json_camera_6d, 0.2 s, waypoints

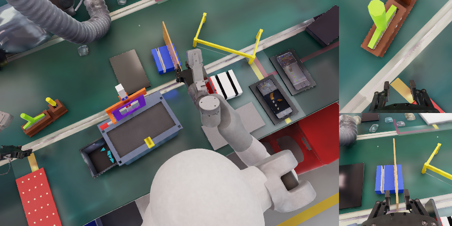R 50 -169 950, -27 -66 70, 95 -30 9, 26. L -546 138 970, 15 1 99, 96 25 -15, 39. Camera 1037, 0 -29 -96
{"right": {"position": [0.050, -0.169, 0.950], "rotation": [-0.152, -0.691, -0.706, 0.950, -0.299, 0.088], "gripper": 0.026}, "left": {"position": [-0.546, 0.138, 0.970], "rotation": [0.249, -0.968, -0.033, 0.956, 0.252, -0.151], "gripper": 0.039}}

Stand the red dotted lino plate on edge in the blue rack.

{"right": {"position": [0.050, -0.169, 0.950], "rotation": [-0.152, -0.691, -0.707, 0.950, -0.299, 0.089], "gripper": 0.026}, "left": {"position": [-0.575, 0.197, 0.985], "rotation": [0.327, -0.944, 0.043, 0.941, 0.321, -0.104], "gripper": 0.040}}
